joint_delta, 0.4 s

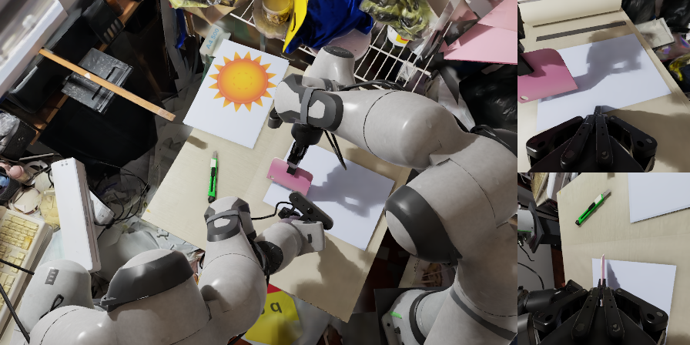R joints 44 23 -18 -122 37 119 -61, 386 -87 84, -44 25 -86, 76 -41 -51, 3. L joints 80 -38 -148 -141 2 201 -37, 262 -122 16, 39 -35 -85, -69 -72 -2, 0. Camera 3 14 1207, 32 -1 -95, -3 -100 0

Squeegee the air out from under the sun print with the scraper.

R500500499500500500500497 L502464507537548509437499
